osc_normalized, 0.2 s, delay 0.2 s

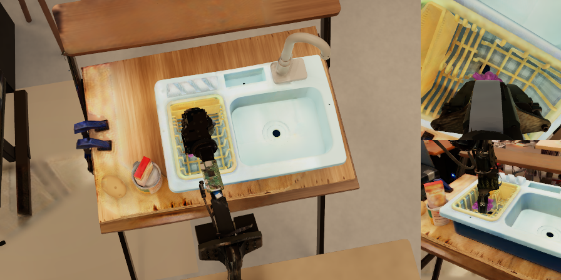R 362 22 65, -3 0 -100, -88 -48 3, 41. Camera 0 51 1253, 30 -5 -95, -16 -99 0

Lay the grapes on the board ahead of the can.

[0.000, -0.007, 0.033, -0.002, 0.002, -0.002, 1.00]
